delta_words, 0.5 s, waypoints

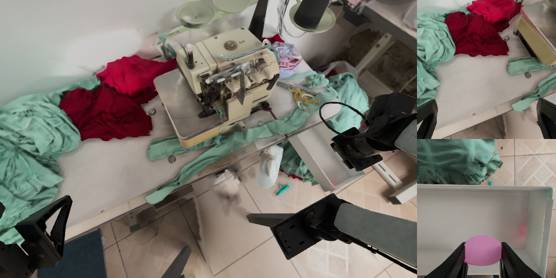R 403 531 165, 25 96 11, 43 -1 -90, 33. L -262 278 5, -7 65 75, 100 -1 10, 98. Camera 548, -1 93 38, 100 1 0

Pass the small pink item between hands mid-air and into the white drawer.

R right 32 down 79 away 15 tipaway 2 tipright 5 close 7 L right 0 open 1
